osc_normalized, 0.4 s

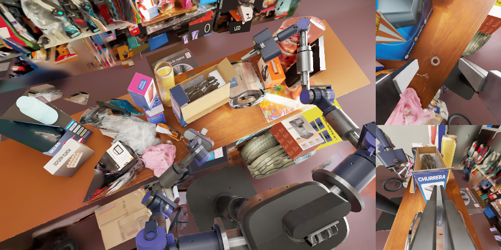R 669 -291 411, 6 87 -49, 100 -7 0, 0. L 415 48 193, 24 -35 -90, -82 -57 0, 69. Camera 156 256 1472, 27 -12 -96, -40 -92 0

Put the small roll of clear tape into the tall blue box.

[0.000, 0.000, 0.000, 0.000, 0.000, 0.000, 1.00, 0.035, 0.063, -0.467, 0.087, 0.059, 0.052, -0.55]
